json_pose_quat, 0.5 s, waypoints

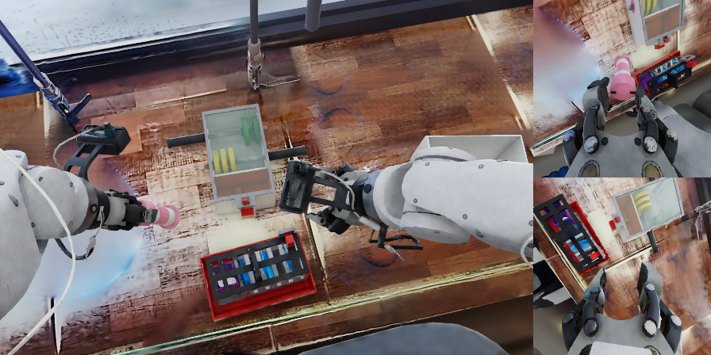R 422 -95 187, 38 44 -82, 89 -42 18, 55. L 454 188 200, 18 -31 -93, -36 -90 23, 41. Camera 188 38 898, 37 -8 -92, -21 -98 0
{"right": {"position": [0.422, -0.095, 0.187], "rotation": [0.082, -0.790, -0.533, -0.293], "gripper": 0.055}, "left": {"position": [0.454, 0.188, 0.200], "rotation": [0.140, 0.968, -0.170, 0.120], "gripper": 0.041}}

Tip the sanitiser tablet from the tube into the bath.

{"right": {"position": [0.443, -0.107, 0.193], "rotation": [0.159, -0.672, -0.635, -0.347], "gripper": 0.056}, "left": {"position": [0.450, 0.112, 0.213], "rotation": [0.198, 0.944, -0.212, 0.157], "gripper": 0.000}}
